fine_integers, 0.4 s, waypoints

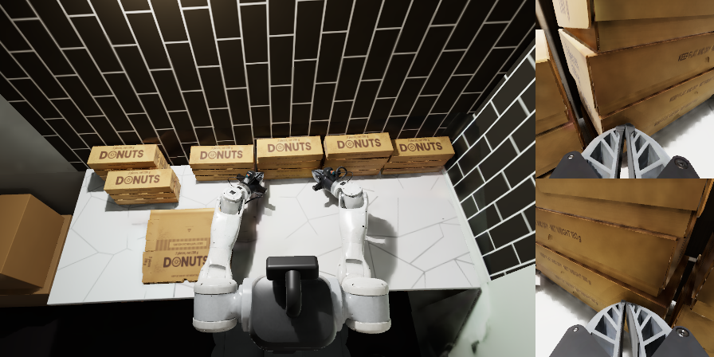R 615 -142 84, 73 53 -43, 59 -81 0, 0. L 607 97 84, 76 -48 -43, -53 -85 0, 0. Camera -141 44 1348, 50 2 -87, 0 -100 -2
61496,-14247,8443,-22901,-7510,-14425,0,60737,9685,8438,23372,-6735,14700,0

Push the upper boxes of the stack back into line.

62120,-14464,8341,-22932,-7500,-14476,0,61225,9820,8305,23372,-6718,14723,0
